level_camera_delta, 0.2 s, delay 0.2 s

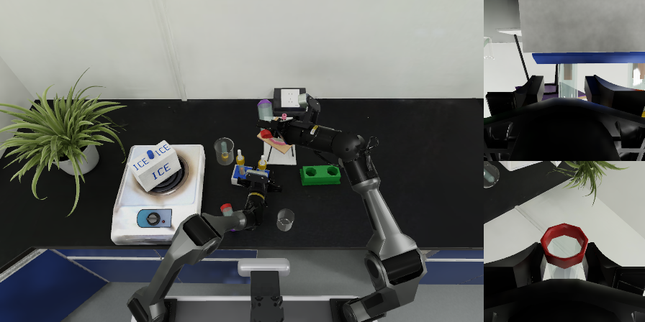R 55 569 508, -77 31 55, -56 -74 -37, 38. L 63 919 594, 22 21 95, -97 -1 23, 49. Camera 998, -1 82 57, 100 2 0

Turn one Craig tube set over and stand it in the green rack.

R500500500500500500462 L497509499497499500499
